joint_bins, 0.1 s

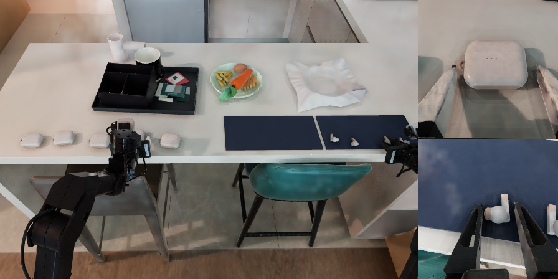R joints -30 152 -121 4 38 -23, 595 -554 13, 88 22 -41, 24 -97 0, 33. L joints -12 136 -78 -26 17 -11, 572 253 12, 89 11 -43, 13 -99 0, 77. Camera 1 2 749, 62 1 -79, 4 -100 1

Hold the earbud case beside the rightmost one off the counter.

128 128 128 128 128 128 0 128 128 128 128 128 128 92
